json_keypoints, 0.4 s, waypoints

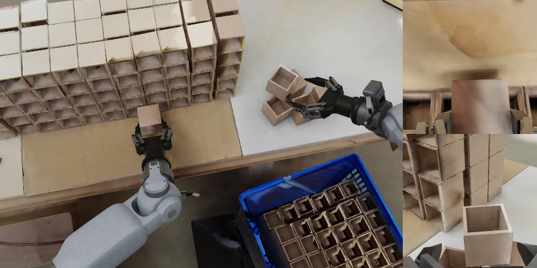R 661 -361 122, 65 57 -50, 65 -76 -1, 85. L 672 35 47, 87 2 -50, -2 100 0, 60. Camera 193 -21 1136, 36 -6 -93, -18 -98 0
{"right": {"points": [582.0, -429.3, 181.1, 626.1, -320.8, 122.1, 695.0, -400.7, 121.0]}, "left": {"points": [567.8, 32.8, 106.7, 671.2, 74.8, 47.0, 672.9, -5.3, 47.4]}}

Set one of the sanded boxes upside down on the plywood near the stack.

{"right": {"points": [620.1, -419.3, 160.0, 656.4, -308.8, 99.1, 731.2, -384.4, 99.4]}, "left": {"points": [566.6, 32.5, 91.0, 669.6, 87.9, 31.4, 672.1, -18.4, 31.7]}}
